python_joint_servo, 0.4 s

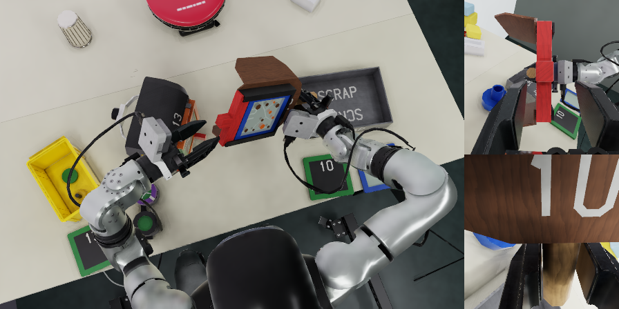R joints -87 -86 118 -10 43 -9 -25, 360 -198 142, 89 31 -34, 46 -45 77, 22. L joints -51 26 15 -22 -72 84 -17, 289 5 279, 32 -94 -9, -88 -33 34, 41. Camera 81 20 955, 23 -7 -97, -28 -96 0
right.servo_j([-1.524, -1.507, 2.062, -0.175, 0.744, -0.165, -0.440])
right.gripper.move(0.022)
left.servo_j([-0.886, 0.456, 0.265, -0.386, -1.250, 1.459, -0.289])
left.gripper.move(0.041)

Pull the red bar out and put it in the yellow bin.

right.gripper.move(0.000)
left.servo_j([-0.885, 0.481, 0.120, -0.332, -1.231, 1.300, -0.284])
left.gripper.move(0.040)
